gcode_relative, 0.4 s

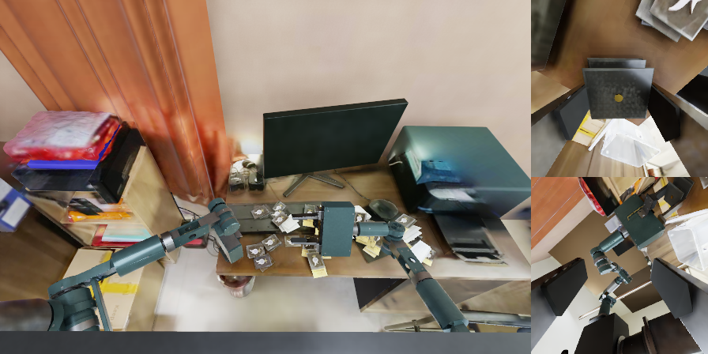R 449 -93 226, 0 100 -1, -57 -1 -82, 67. L 468 123 29, -1 0 -100, -82 -57 1, 56. Base. Camera 108 -2 876, 63 0 -77, 0 -100 1

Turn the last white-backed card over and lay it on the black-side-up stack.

T1 G91 G1 X0.0 Y0.0 Z0.0 A0.0 B0.0 C0.0 S65.5
T2 G91 G1 X6.2 Y-2.4 Z-5.6 A0.0 B-0.5 C-0.1 S51.2
